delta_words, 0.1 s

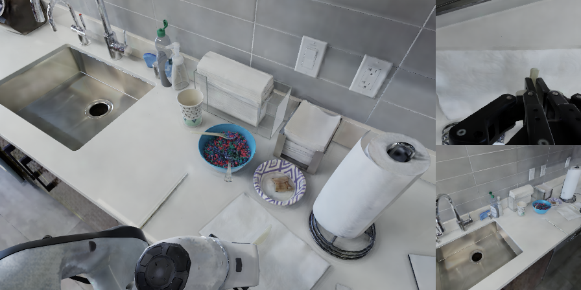R 44 665 194, 33 90 30, -66 0 75, 8. Camera 724, 0 78 62, 100 0 0

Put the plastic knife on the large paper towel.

R right 29 down 6 near 19 tipnear 1 ccw 2 tipleft 1 close 8
